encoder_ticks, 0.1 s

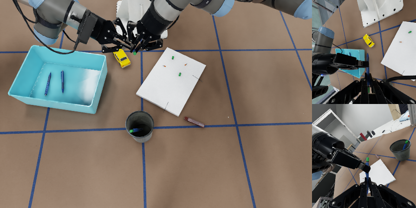R joints 25 -72 103 -16 101 61, 361 -45 227, 21 85 -49, 55 -52 -66, 9. L joints -32 -131 -105 -110 -117 108, 395 -30 250, 6 -51 -86, 21 85 -49, 11. Camera 847 -9 802, -41 7 -91, 6 100 5
2337,1229,3220,1864,3195,2737,9,1687,559,848,795,717,3282,11

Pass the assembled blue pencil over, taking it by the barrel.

2337,1229,3220,1865,3195,2737,3,1688,560,846,796,718,3282,0
